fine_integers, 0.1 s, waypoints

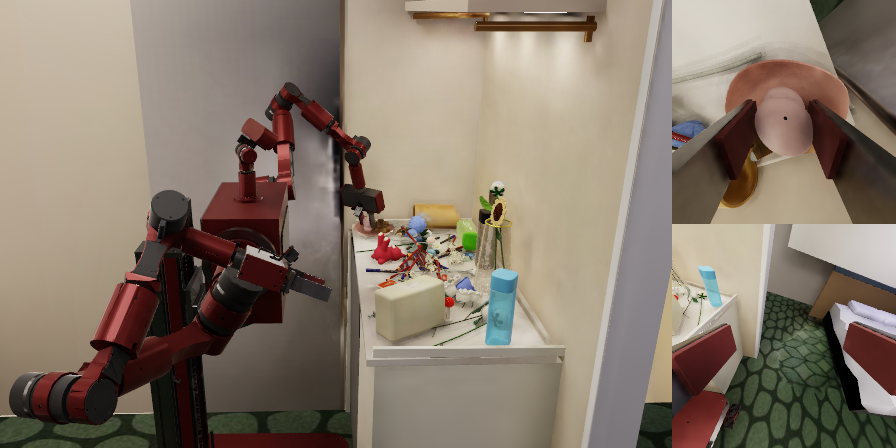R 219 -490 364, 92 1 -38, 12 -95 28, 92. L 378 697 61, 21 27 -94, -79 61 0, 39. Base. Head 22 38. Camera 239 -1503 856, 1 94 -34, 100 -1 0
21947,-49009,36427,24475,3942,16395,9156,37840,69725,6082,-12490,25311,2217,3857,0,0,0,3810,6619

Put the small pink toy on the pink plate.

21899,-48982,36455,24463,3950,16408,9156,38063,69995,5312,-12490,25311,2217,5641,0,0,5,3780,6593
